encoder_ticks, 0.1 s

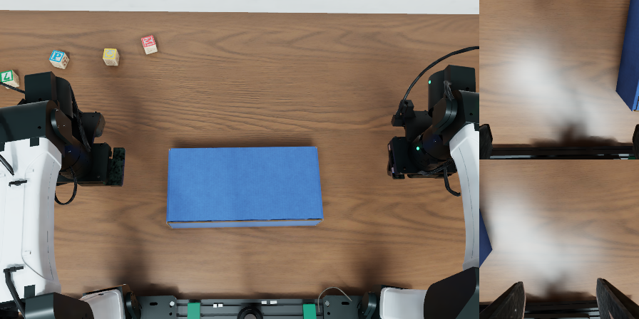R joints -8 89 79 -81 0 -10, 261 -287 191, 0 -2 -100, 2 -100 2, 49. L joints 9 83 77 -82 2 10, 245 289 194, 3 -3 -100, 1 -100 3, 94. Camera 40 41 903, 32 -2 -95, 0 -100 2
1958,3055,2950,1128,2043,1933,49,2150,2992,2922,1119,2069,2162,94

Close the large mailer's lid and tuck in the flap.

1958,3049,2949,1127,2032,1925,50,2153,2998,2920,1120,2050,2153,94
